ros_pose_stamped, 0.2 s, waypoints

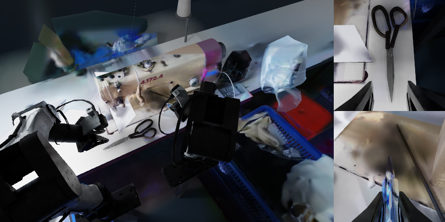R 250 -217 41, 71 33 -62, 41 -91 -1, 19. L 218 88 101, 0 -64 -77, -100 -2 2, 40. Camera -126 2 703, 47 -24 -85, -44 -90 0
right_pose: {position: {x: 0.2500, y: -0.2170, z: 0.0413}, orientation: {x: -0.881, y: -0.188, z: -0.424, w: 0.096}}
right_gripper: {position: 0.0194}
left_pose: {position: {x: 0.2177, y: 0.0881, z: 0.1007}, orientation: {x: 0.672, y: -0.658, z: 0.237, w: 0.244}}
left_gripper: {position: 0.0398}

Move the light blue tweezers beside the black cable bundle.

right_pose: {position: {x: 0.2419, y: -0.2220, z: 0.0446}, orientation: {x: -0.883, y: -0.183, z: -0.422, w: 0.094}}
right_gripper: {position: 0.0138}
left_pose: {position: {x: 0.2175, y: 0.0881, z: 0.1007}, orientation: {x: 0.672, y: -0.658, z: 0.237, w: 0.244}}
left_gripper: {position: 0.0397}
